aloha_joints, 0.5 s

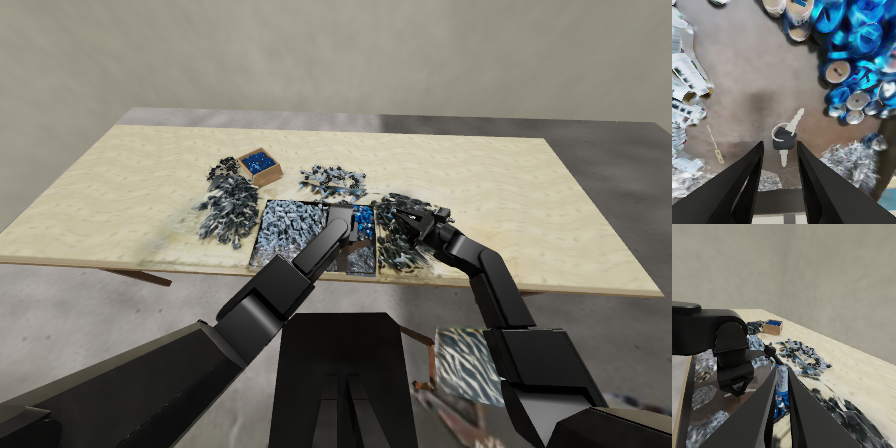R joints 4 19 0 -92 -9 49 -9, 496 -142 182, 65 76 1, 76 -64 9, 11. L joints 19 3 -41 74 11 32 -89, 484 9 22, 0 0 -100, -14 -99 0, 37. Torso joints 34. Base. Camera 216 24 614, 50 0 -87, -1 -100 0
[0.324, 0.044, -0.713, 1.284, 0.185, 0.552, -1.557, 0.37, 0.067, 0.331, -0.004, -1.611, -0.163, 0.849, -0.154, 0.11, 0.034, 0.000, 0.000, 0.000]

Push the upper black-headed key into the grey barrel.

[0.343, 0.032, -0.781, 1.270, 0.252, 0.599, -1.528, 0.34, 0.067, 0.331, -0.004, -1.611, -0.163, 0.849, -0.154, 0.00, 0.034, 0.000, 0.000, 0.000]
